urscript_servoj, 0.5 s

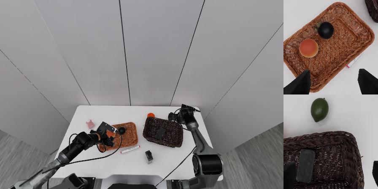R joints 2 91 -75 -9 59 29, 371 -312 224, 31 -9 -95, -36 -93 -3, 100. L joints -35 65 -52 4 52 -9, 237 157 255, 44 -22 -87, -47 -88 -1, 64. Camera -64 -50 1000, 66 0 -75, 1 -100 1
servoj([0.0344, 1.5813, -1.3040, -0.1624, 1.0222, 0.5010]) # right
rq_move(0) # right
servoj([-0.6133, 1.1405, -0.9058, 0.0666, 0.9117, -0.1547]) # left
rq_move(90) # left

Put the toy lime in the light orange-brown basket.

servoj([0.0520, 1.9036, -1.5529, -0.2510, 0.9862, 0.6359]) # right
servoj([-0.3686, 0.7448, -0.6822, 0.0304, 0.9084, -0.0539]) # left
